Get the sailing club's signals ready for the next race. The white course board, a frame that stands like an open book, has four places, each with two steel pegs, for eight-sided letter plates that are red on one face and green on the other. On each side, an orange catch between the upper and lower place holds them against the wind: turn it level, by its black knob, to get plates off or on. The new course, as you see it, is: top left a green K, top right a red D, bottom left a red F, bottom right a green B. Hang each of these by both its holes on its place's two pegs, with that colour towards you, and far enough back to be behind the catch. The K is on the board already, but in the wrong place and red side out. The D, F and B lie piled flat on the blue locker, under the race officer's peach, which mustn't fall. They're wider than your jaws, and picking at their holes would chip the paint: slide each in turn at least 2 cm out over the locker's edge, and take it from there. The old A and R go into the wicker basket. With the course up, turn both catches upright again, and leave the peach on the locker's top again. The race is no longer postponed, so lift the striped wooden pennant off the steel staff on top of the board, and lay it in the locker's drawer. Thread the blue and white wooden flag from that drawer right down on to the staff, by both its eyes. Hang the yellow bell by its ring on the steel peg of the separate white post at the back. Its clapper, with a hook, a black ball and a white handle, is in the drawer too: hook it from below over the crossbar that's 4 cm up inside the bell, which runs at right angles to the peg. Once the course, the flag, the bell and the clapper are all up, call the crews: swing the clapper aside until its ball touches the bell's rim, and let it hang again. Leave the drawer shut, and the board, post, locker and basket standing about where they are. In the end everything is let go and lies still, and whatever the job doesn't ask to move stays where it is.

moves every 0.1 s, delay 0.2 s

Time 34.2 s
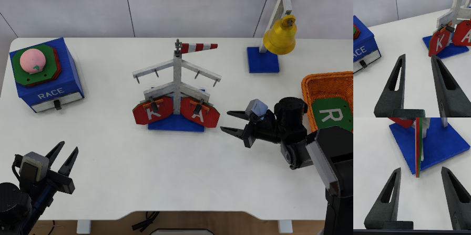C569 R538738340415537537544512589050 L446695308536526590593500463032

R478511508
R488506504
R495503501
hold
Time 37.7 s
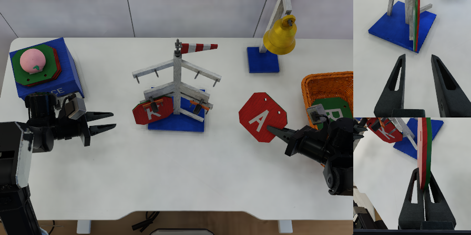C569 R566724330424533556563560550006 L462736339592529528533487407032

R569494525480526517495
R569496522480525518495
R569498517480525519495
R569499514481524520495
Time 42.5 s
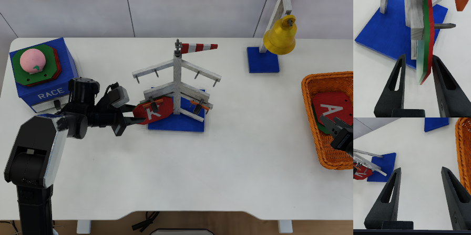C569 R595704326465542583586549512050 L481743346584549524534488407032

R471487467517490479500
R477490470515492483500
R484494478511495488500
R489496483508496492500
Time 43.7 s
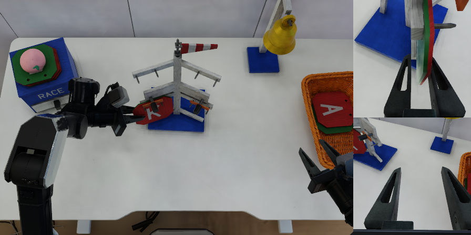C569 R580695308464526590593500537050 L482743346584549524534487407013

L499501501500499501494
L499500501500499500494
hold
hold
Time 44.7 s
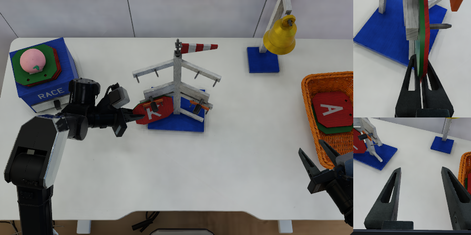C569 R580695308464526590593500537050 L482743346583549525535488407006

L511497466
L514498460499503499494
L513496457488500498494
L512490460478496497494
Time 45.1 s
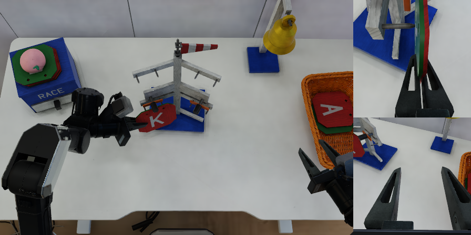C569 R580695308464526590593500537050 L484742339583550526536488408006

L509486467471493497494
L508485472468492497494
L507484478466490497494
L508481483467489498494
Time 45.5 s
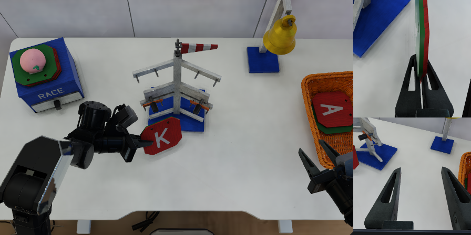C569 R580695308464526590593500537050 L488741325582554518543461418006

L509479487469489499494
L510479490469489499494
L511477494469488500494
L511477497468487501494
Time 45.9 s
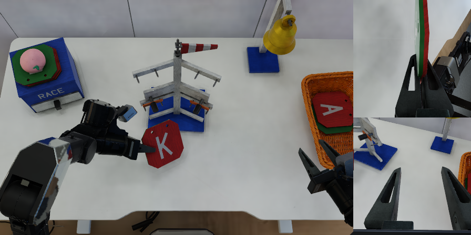C569 R580695308464526590593500537050 L491736318581558504555425463006

L512475499469487502494
L512475500469487502494
L513475501469486503494
L513475501470485504494
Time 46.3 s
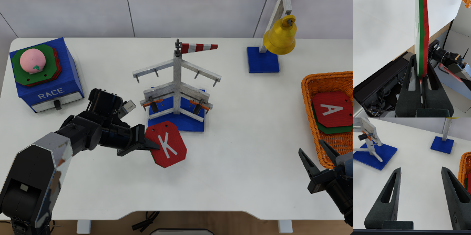C569 R580695308464526590593500537050 L494728317580560494560421513006

L514474500471484504494
L514473499471484505494
R488502503500494499500 L514473498471484506494
R476503506499488497500 L514474497472484506494
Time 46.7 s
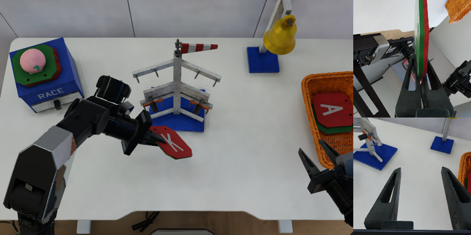C569 R580695308464526590593500537050 L498720317578561486555443561006

R457508509498480496500 L512477495476486505494
R444510510498474495500 L511480494480488504494
R434514507498471494500 L509484494486492503494
R432516505498471494500 L507487495490495501494
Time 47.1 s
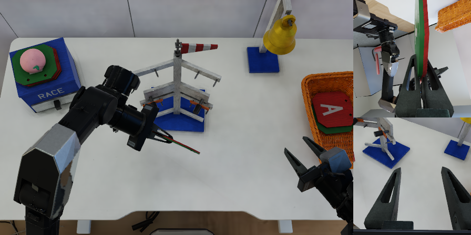C569 R568697309449528582584496554050 L502712317576562481540477589006

R430517500498471495500 L504492496494498500494
R432518497498471495500 L502495497
R440518495499475496500 L502497497
R448517495499480496500 L502497497
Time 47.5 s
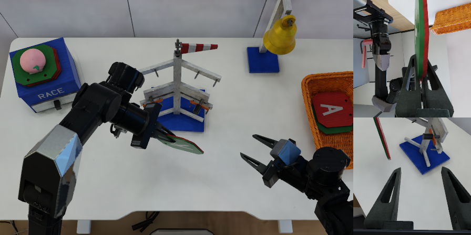C569 R543702310425534556557491582050 L504709316576562480533490594006

R458515499499487498500 L502497497
R465513504500492499500 L501497497
R471513508500497499500 L501497498
R473513510 L500498499
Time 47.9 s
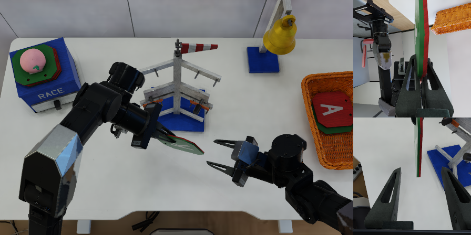C569 R524708308415537537536489593050 L504709316576562479533490594006

R476511510
R479510509
R488506505
R495502502
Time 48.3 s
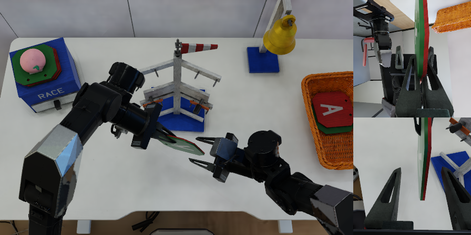C569 R515712312415538536535489593050 L505708315576561479534490594006

hold
hold
hold
R500500502500500501460
R501500503500500501460
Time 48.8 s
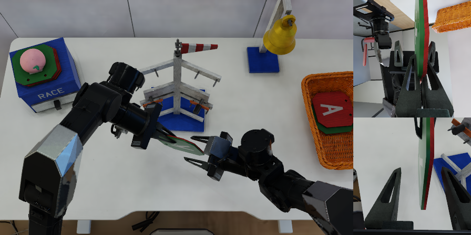C569 R513713312415538536534489593050 L505708315576561479534490594006

R501501503499500500464
R501501502499500500483
R501500501500500500495
R501501501500500500495
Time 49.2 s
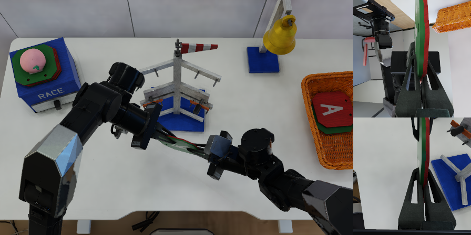C569 R513713313414537536534490593006 L504708315576561478534490593006

R501501501500500500495
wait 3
L500500500500500500540
L500500500500500500540
L500500500500500500531
L500500499500500500512
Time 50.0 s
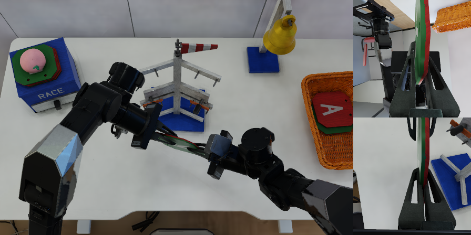C569 R513713313414537536535490593006 L505708315576561479534490593023

hold
hold
hold
hold
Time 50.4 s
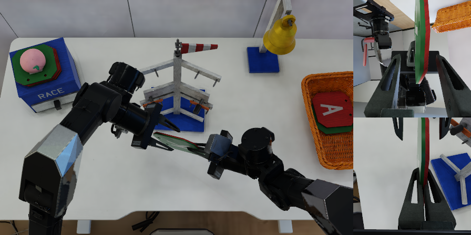C569 R513713313415538536535490593006 L505708315576561479534490593044

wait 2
L492493503
L483486506
R497497503497504504495 L475479511501499499500
R495495507494509508495 L472477513
R493492512490516514495 L477483516503498495500
R491491513486520519495 L483489518506498491500
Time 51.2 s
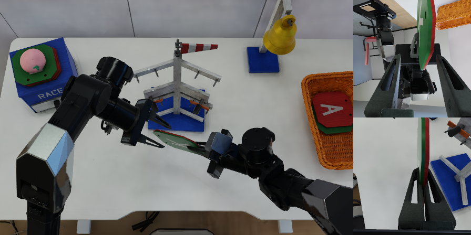C569 R512712315415535538539494592006 L498702316576561478535490593044

R489488512486520523495 L484492517508498490500
R489486511487520524495 L484492515508499490500
R491485509488519525495 L487491512512500491500
R491483506488518527495 L490494510516501491500
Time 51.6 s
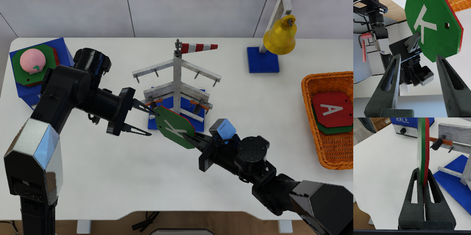C569 R510706321421521557561526575006 L491698322583553484532478592044

R492483504488518528495 L492494507518503491500
R493484502489517529495 L492493506517503492500
R494483500490515530495 L494494505517503493500
R495483499490514531495 L496495503518503494500
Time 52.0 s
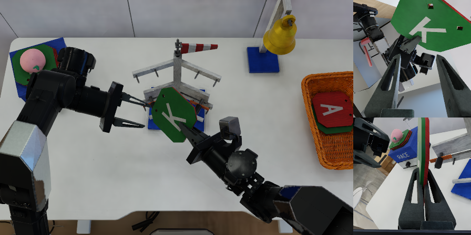C569 R508700324435506576562562548006 L488695326589545492530453583044

R497483497490513531495 L497494501519504494500
R498483496491513531495 L497493500519504495500
R499484495492513532495 L498494500518504495500
R499485494493512532495 L499493499518504495500
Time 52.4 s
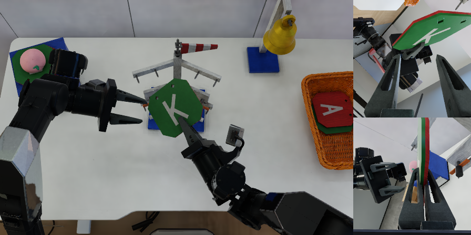C569 R508695325451496587540588527006 L487692327592539498530433568044

R499488493494509528495 L500493499519504495500
R499489494495507524495 L500493499519504495500
R500491495497505517495 L500492498519505495500
R499493496498504512495 L499492498518505496500
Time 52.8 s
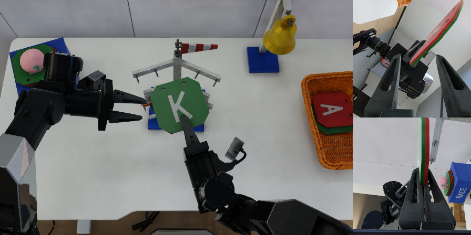C569 R509689323471490595501599511006 L487690327594533502528416546044

R499496497499502507495 L500492499517504496500
R498498498 L500491500516504495500
L500491499516504495500
L500492499516504495500
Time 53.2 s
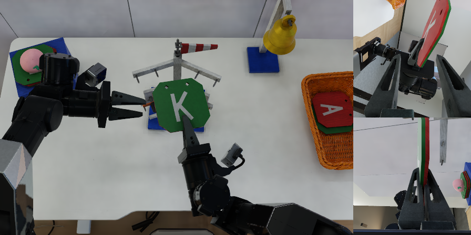C569 R510686322479489597484598508006 L487686327596527503526406521044

L509494499514504495500
L518496500512503496500
L527501498506502498500
L530505497
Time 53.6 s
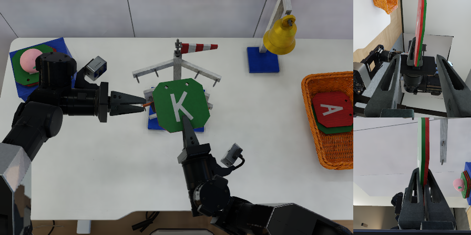C569 R510686322479489597484598508006 L488683327598519503519402498044

L527506497
L523506499
L513505500
L506504500
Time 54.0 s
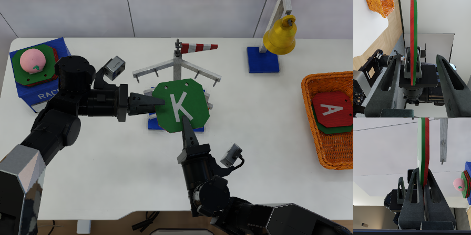C569 R510686322479489597483598508006 L499683327598517503517402492044

L501503501
L500502501
L500502501
L500502501
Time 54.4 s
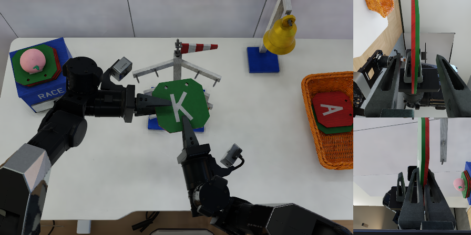C569 R510686322479489597483598508006 L501683326598517502517402492044

L500502501
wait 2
L500503500500500500460
L499505500500500500460
L499504500500500500468
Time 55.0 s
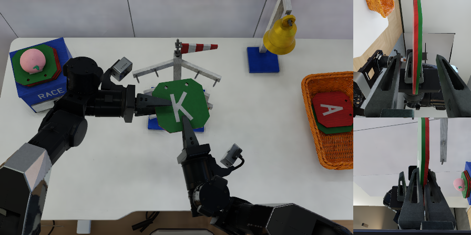C569 R510686322479489597483598508006 L501684326598517502518402493044

L500502500500500500487
L500500500500500500494
L500500500500500500494
L500500500500500500494
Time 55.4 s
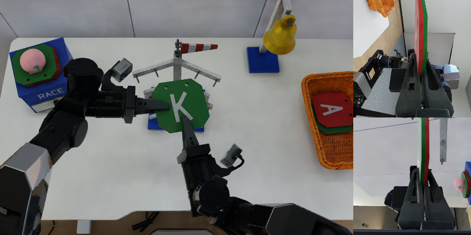C569 R510687322479489597483598508006 L501685326598517502518402493006

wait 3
R500500500500500500531
R500500500500500500531
R500501500500500500524
R500501500500500499506
hold
hold
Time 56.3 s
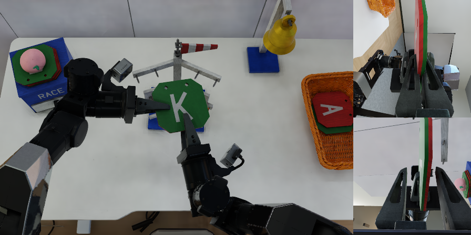C569 R510686322479488597482598508035 L501685326598518502518402493006

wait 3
R502501489
R504503478
R505505467499499499500 L498503502507500500494
R507504463499499498500 L496507504513500500494
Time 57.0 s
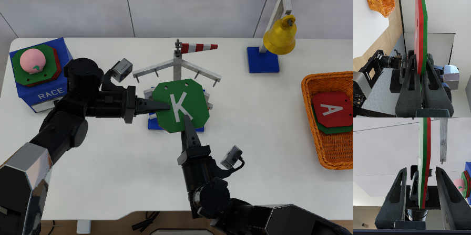C569 R510687321479488597483598508036 L501685326598518502518402493006

R509508472499497486500 L492512507521499501494
R510514483498494474500 L490515509527498502494
R515519492496493468500 L488516510530498503494
R519521496495493467500 L487517509531499504494
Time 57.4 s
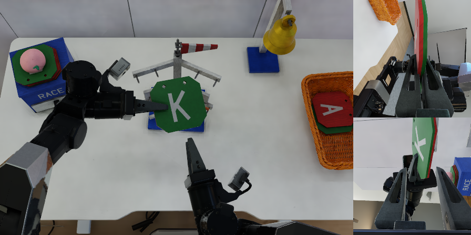C569 R513690308475493597497600507036 L499688328598518506519407469006

R521521498495494471500 L486517508531499505494
R520520497495495475500 L486517507531498505494
R516516496496496482500 L485517507532498506494
R513512497497497487500 L485516506532499507494
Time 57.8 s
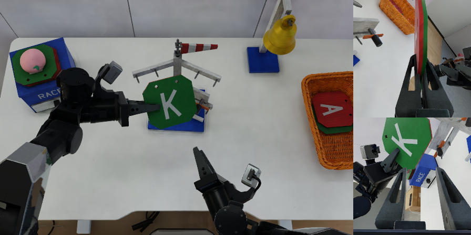C569 R518699306466511593539592504036 L495695332597520516525432431006

R508506499498499494500 L485513505529499507494
R505502501 L486512504527499507494
R502500501 L486510511519499505494
L487508519512499503494
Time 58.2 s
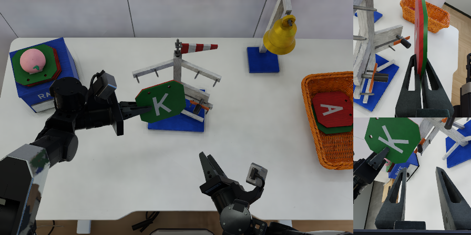C569 R522703305465519592553585503036 L490700334595520525531466411006

L489506523506499502494
L492505521
L496501512
L498499505
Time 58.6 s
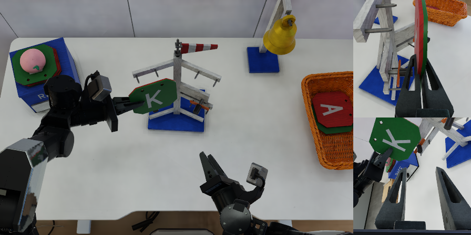C569 R522703305465519592553585503036 L485704340593521530533487407006

L500498501
L500497501
L500498501
L500498501
hold
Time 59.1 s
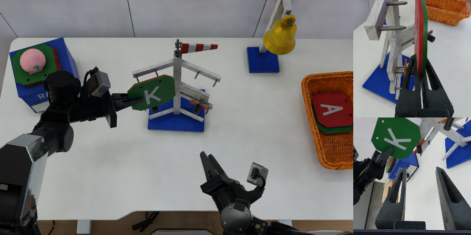C569 R522703305465519592553585502036 L484705342593521530534486407006

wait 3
L499504501
L498507503
L499506502
L499505501
L499503503
L498502506
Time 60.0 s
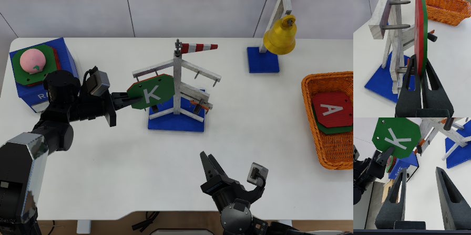C569 R522703305465519592553585502036 L484706343593521530533487407006

L497502508
L497503508
L499502505
L499502503
